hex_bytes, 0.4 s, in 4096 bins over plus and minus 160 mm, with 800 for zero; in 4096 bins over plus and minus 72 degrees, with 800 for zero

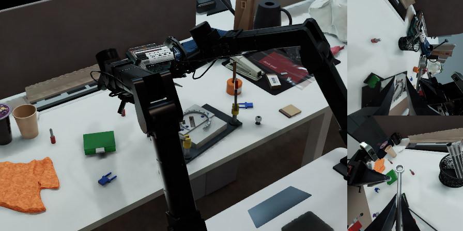R -36 752 1202, -86 50 -5, 23 47 86, 8. L -112 767 1159, 25 62 75, 36 -77 52, 22. Camera 918, 0 60 80, 100 0 0

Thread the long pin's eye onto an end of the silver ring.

6AB8BCA538647F57ECFFF801800802800800800BF5
